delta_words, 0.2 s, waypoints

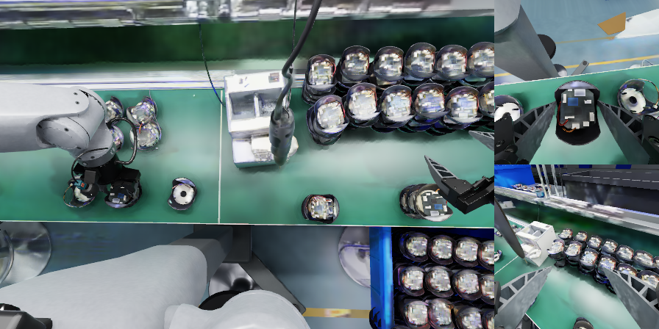R 303 478 85, -38 61 70, 88 1 47, 82. L -352 691 24, -7 86 -50, -99 0 13, 65. Camera 749, -6 99 13, 100 6 0

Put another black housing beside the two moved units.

L right 1 up 11 away 1 tipaway 0 close 41
